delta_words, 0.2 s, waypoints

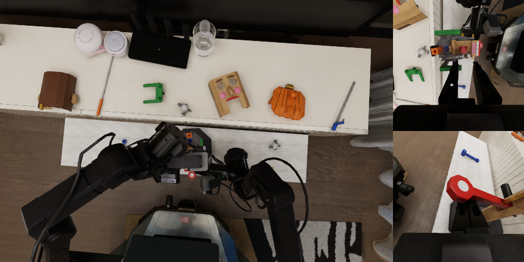R -22 889 -95, -96 28 6, -4 -32 95, 0. L -42 661 -43, 38 92 1, 1 1 -100, 24. Camera 870, -1 100 5, 100 1 0

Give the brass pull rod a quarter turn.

R tipaway 0 L right 4 down 14 away 2 tipaway 0 open 1
